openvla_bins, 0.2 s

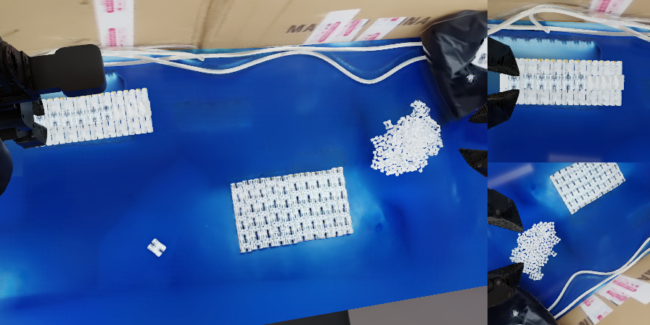R 309 -35 794, -49 -2 87, 38 -90 20, 44. L -283 -57 801, -5 12 99, 18 98 -11, 19. Camera 851, 19 -14 -97

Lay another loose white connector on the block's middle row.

128 128 128 128 128 128 121 129 128 129 128 128 128 33
